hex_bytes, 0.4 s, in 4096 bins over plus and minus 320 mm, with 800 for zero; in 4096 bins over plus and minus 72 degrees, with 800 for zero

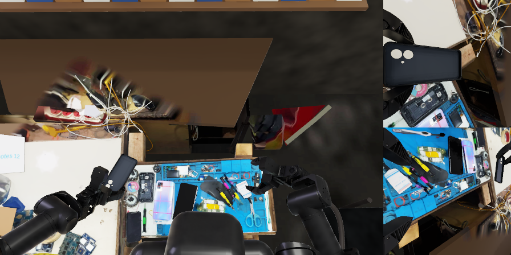R 233 1176 310, -63 75 19, 29 0 96, 94. L -311 1233 289, 25 82 51, 90 0 -44, 81. Camera 1289, 1 91 41, 100 -1 0

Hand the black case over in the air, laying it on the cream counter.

76E8337727E17F48170067376D77B690D806677691
